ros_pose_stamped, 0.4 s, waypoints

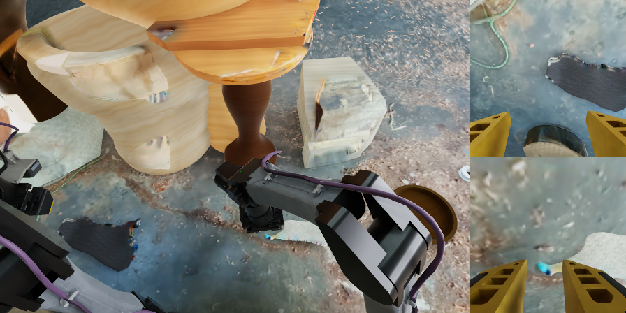R 240 -3 27, 1 -17 -99, 9 -98 17, 31. L 217 547 171, 7 11 -99, 7 -99 -11, 70. Camera -4 13 712, 56 9 -82, 5 -100 -8
right_pose: {position: {x: 0.2402, y: -0.0030, z: 0.0265}, orientation: {x: 0.995, y: 0.044, z: 0.002, w: 0.084}}
right_gripper: {position: 0.0307}
left_pose: {position: {x: 0.2170, y: 0.5474, z: 0.1706}, orientation: {x: -0.997, y: -0.034, z: -0.036, w: 0.055}}
left_gripper: {position: 0.0701}

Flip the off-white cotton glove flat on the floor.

right_pose: {position: {x: 0.2393, y: 0.0143, z: 0.0482}, orientation: {x: 0.996, y: 0.040, z: 0.007, w: 0.080}}
right_gripper: {position: 0.0545}
left_pose: {position: {x: 0.2169, y: 0.5474, z: 0.1707}, orientation: {x: -0.997, y: -0.034, z: -0.036, w: 0.054}}
left_gripper: {position: 0.0700}
